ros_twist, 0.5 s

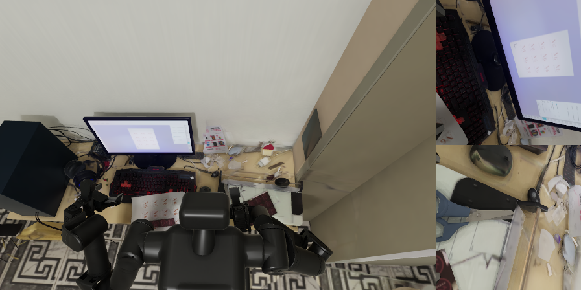R 260 -109 100, 57 13 -81, 21 -98 0, 107. L 255 435 279, 76 -29 -58, -37 -93 -2, 107. Camera -103 -48 1281, 52 2 -85, 4 -100 0

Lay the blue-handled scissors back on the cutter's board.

finished: true
